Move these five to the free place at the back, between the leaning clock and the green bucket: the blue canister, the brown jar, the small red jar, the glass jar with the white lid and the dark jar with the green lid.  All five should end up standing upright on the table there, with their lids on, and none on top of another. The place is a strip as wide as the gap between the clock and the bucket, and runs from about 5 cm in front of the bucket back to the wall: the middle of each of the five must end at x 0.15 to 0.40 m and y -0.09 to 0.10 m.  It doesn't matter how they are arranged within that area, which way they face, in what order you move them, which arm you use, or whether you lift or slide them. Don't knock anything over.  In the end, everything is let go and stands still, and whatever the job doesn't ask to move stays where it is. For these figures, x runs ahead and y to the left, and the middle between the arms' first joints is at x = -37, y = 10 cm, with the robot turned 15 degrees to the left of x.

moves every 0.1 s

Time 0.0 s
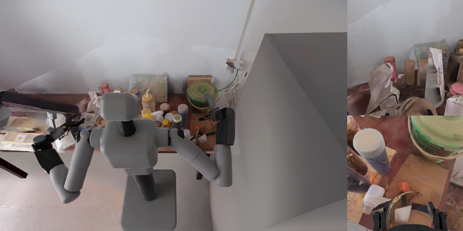C551 R550741440481581556593497536071e554715330 L338739439537526589593498463070e366741319

R495501503502500502500
R490503507503500505500
R479505514510495507500
R470507520516490508500e488516493
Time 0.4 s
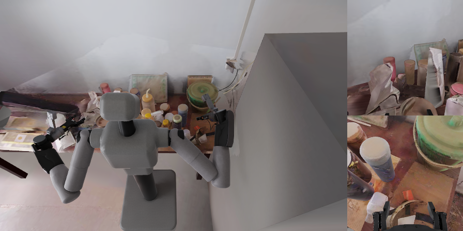C551 R544742444473573562591499541071e552719329 L338739439537526589593498463070e366741319

R464508521519488510500e483519490
R464509518520489511500
R465507518521491514500
R467506517520492515500
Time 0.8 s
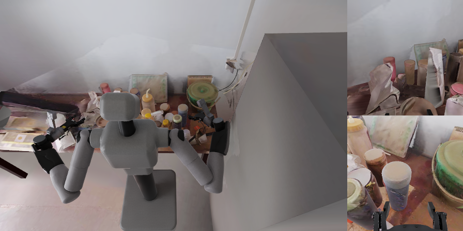C551 R529744452452547574584499555071e545728327 L338739439537526589593498463070e366741319

R473505516516492513500
R477505515513493511500
R484504512509494508500
R489503508506496505500
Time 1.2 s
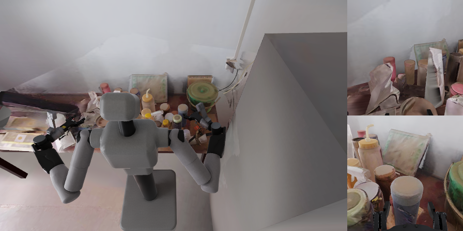C551 R521746457440527575578501562071e543735329 L338739439537526589593498463070e366741319

R495501505503498502500
R498500502
hold
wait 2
R496502505
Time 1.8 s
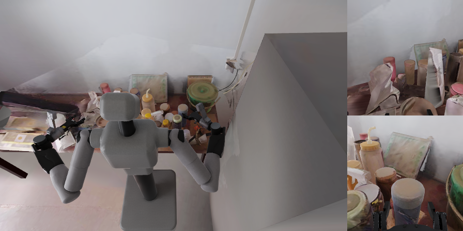C551 R520746458439525575577501563071e543736331 L338739439537526589593498463070e366741319

R491503510
R490503511
R490502510
R491502509
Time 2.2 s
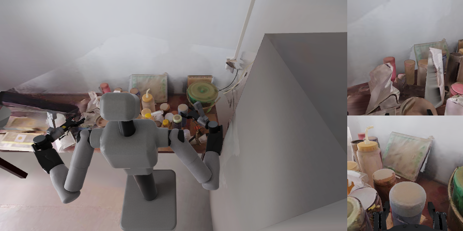C551 R517747462439525575578501563071e545737333 L338739439537526589593498463070e366741319

R492502508
R495501505500499500483
R498500502500500500483
R500501500500500500485
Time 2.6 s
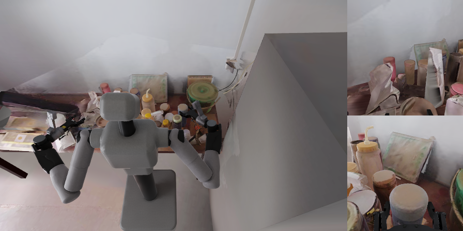C551 R515748464438525575577500564069e546737335 L338739439537526589593498463070e366741319

R500501500500500500485
R499501500500500500485
R501494497
R503488495
R505478492
R505473491
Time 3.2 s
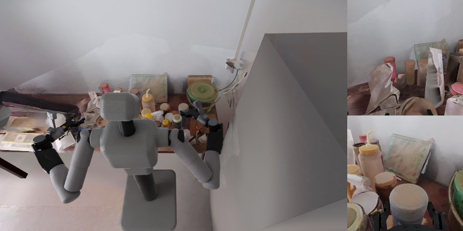C551 R516743461438526574577501564069e545736334 L338739439537526589593498463070e366741319

R504476492
R503482494
R502491497
R501496499
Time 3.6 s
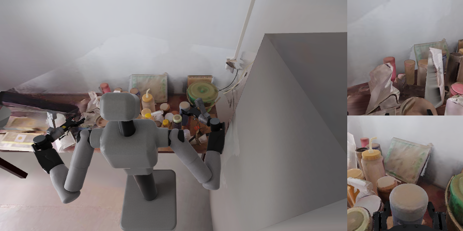C551 R518737460438525575577501563069e545736333 L338739439537526589593498463070e366741319

hold
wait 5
R505500505500502500490
R511502511500504500490
R516505525500506500490
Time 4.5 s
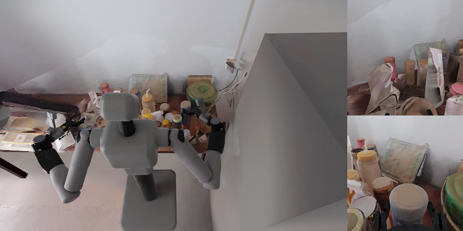C551 R521737463441525577580500560069e546736335 L338739439537526589593498463070e366741319

R517506536500508500490
R504504544500508500490
R491503548500507500490
R479500548500504500490
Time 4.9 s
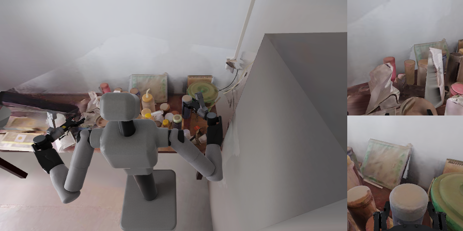C551 R522740480451525583586501550069e552738346 L338739439537526589593498463070e366741319

R475498547500503500490
R473496546501502500490
R473495546501502499490
R475495545500502499490
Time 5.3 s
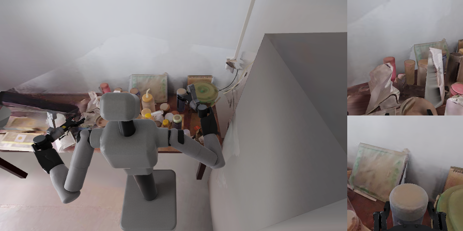C551 R511740498455526585589502546069e556739364 L338739439537526589593498463070e366741319

R477493544501502499490
R479493546501503499490
R480493548501503500490
R480493550502503500490
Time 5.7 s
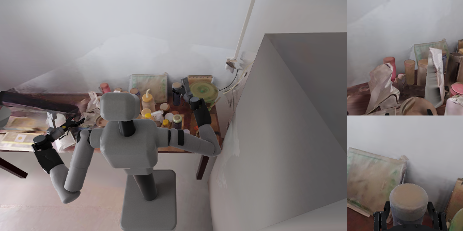C551 R503740516459526587590501543069e553742384 L338739439537526589593498463070e366741319

R482494552502504500490
R484499551501504500490
R486502550501504500490
R490508539501504500490
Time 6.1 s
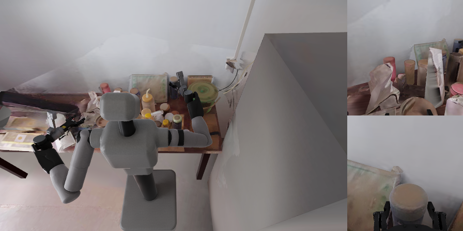C551 R497742535464526590593500537069e544746400 L338739439537526589593498463070e366741319

R493512529
R497513516
R500511507
R500508502
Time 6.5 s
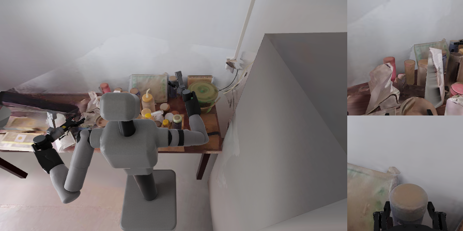C551 R496746540465525590593501536069e540747405 L338739439537526589593498463070e366741319

R500509501
R500507501
R500503501
hold
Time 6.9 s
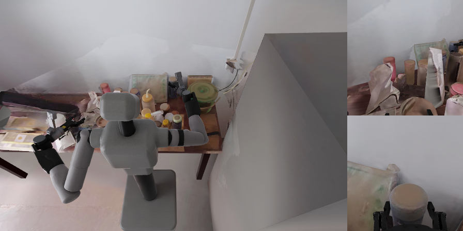C551 R496748541465525590593501536069e540747405 L338739439537526589593498463070e366741319

hold
R500501500500501500514
hold
hold
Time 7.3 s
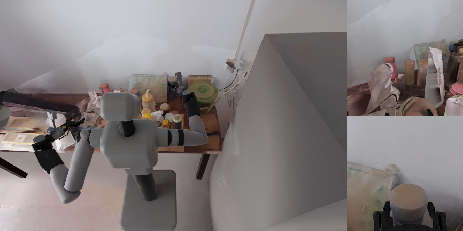C551 R496748541465525590593501536070e540748404 L338739439537526589593498463070e366741319

hold
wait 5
R503496494
R505493488
R509489473500498500500
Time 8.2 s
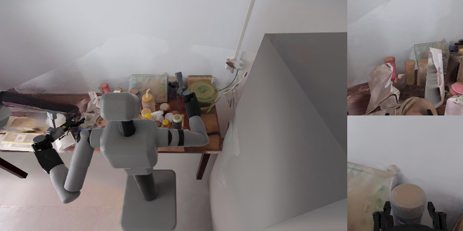C551 R497745537465524590593501536070e542748401 L338739439537526589593498463070e366741319

R511490461500497500500
R513493449501495499500
R512497442501493499500
R512500443500493500500
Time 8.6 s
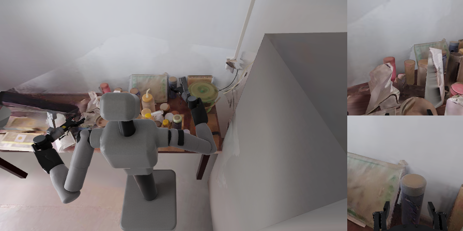C551 R501741517458522588590501543070e551745384 L338739439537526589593498463070e366741319

R510500446500493500500
R508500450500493500500
R508500452500494499500
R508499451500494500500
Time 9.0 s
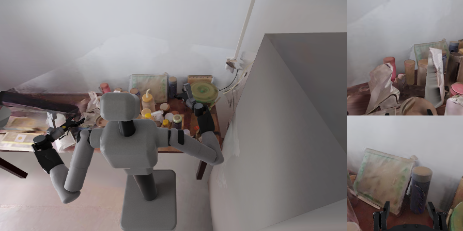C551 R505738498449520584586500552070e556740365 L338739439537526589593498463070e366741319

R508497449500493500500
R510496445500493501500
R510494442500493501500
R511493440500493501500
